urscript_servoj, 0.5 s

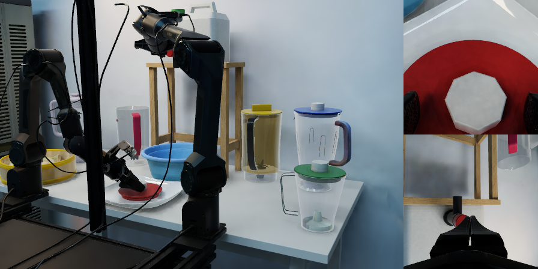R joints 62 85 -96 -51 54 53, 307 10 435, 87 35 -35, -37 93 1, 0. L joints -80 98 -19 -49 -42 14, 160 18 43, 61 -49 -62, -64 -77 -2, 73. Camera -817 -725 421, 87 46 -18, 47 -88 -1
servoj([1.0848, 1.4871, -1.6681, -0.8938, 0.9441, 0.9259]) # right
rq_move(255) # right
servoj([-1.3947, 1.7060, -0.3365, -0.8556, -0.7257, 0.2377]) # left
rq_move(68) # left

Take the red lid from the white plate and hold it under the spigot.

servoj([-1.3686, 1.7413, -0.3563, -0.7923, -0.7440, 0.1892]) # left
rq_move(92) # left
